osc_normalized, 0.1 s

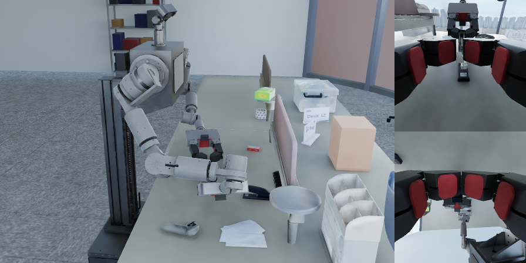R 362 -268 52, -22 84 -50, -97 -25 1, 1. L 318 -40 87, 25 -96 -14, -97 -25 -4, 2. Base. Head -7 49. Camera 491 -1762 868, -13 93 -34, 99 13 0

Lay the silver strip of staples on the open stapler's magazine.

[0.000, 0.000, 0.000, 0.000, 0.000, 0.000, 1.00, 0.002, -0.070, -0.025, 0.008, -0.023, -0.040, 1.00, 0.000, 0.000, 0.000, 0.000, 0.000]
